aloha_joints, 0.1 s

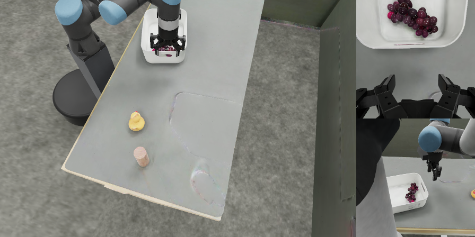R joints -176 -88 121 -119 -93 233, 421 151 134, -5 -5 -100, 75 65 -7, 71. Camera 919 -331 885, -31 34 -89, 74 67 0
[-3.076, -1.535, 2.108, -2.085, -1.616, 4.064, 0.84]

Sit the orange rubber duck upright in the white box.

[-3.253, -1.530, 2.124, -2.128, -1.612, 3.879, 0.99]
